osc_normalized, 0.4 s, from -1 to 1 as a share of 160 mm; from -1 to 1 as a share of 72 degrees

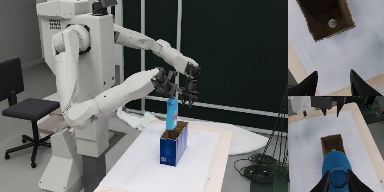R 563 -103 385, 16 69 -71, 97 -23 0, 25. L 595 116 257, -10 -22 -97, -91 42 0, 44. Camera 986 -1642 965, -33 88 -34, 94 35 0

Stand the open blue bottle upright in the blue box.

[0.020, 0.000, -0.170, -0.002, -0.004, -0.003, 0.67, 0.000, 0.000, 0.000, 0.000, 0.000, 0.000, -0.02]
